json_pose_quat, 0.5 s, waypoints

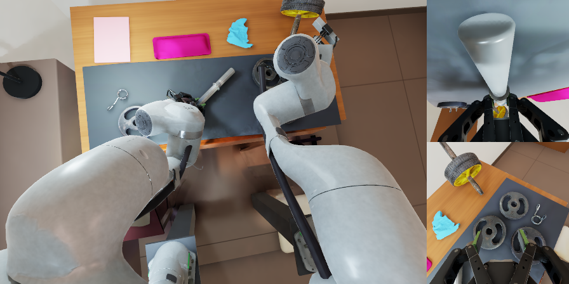R 683 -242 165, 35 -50 -79, -81 -58 1, 83. L 624 112 18, 35 -47 -81, 81 59 1, 28. Camera 396 136 737, 7 -8 -99, -14 -99 7
{"right": {"position": [0.683, -0.242, 0.165], "rotation": [0.153, 0.842, -0.431, 0.287], "gripper": 0.083}, "left": {"position": [0.624, 0.112, 0.018], "rotation": [0.275, 0.432, 0.848, -0.134], "gripper": 0.028}}

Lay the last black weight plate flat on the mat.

{"right": {"position": [0.677, -0.238, 0.168], "rotation": [0.145, 0.851, -0.424, 0.276]}, "left": {"rotation": [0.274, 0.433, 0.848, -0.134], "gripper": 0.000}}
